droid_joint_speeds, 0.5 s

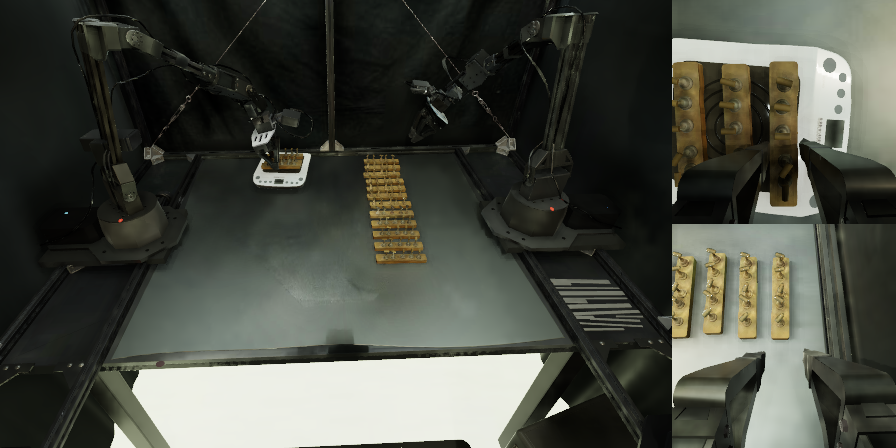R joints -77 12 22 48 54 -103, 363 -251 89, 2 64 -77, 100 -3 0, 27. L joints 46 9 25 -18 45 62, 265 165 59, 1 -31 -95, -100 2 -2, 22. Camera -696 24 588, 79 -3 -62, -4 -100 -1

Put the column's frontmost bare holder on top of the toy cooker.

[0.00, 0.00, 0.00, 0.00, 0.00, 0.00, 0.51, 0.01, 0.03, 0.01, -0.02, -0.04, 0.03, 1.00]
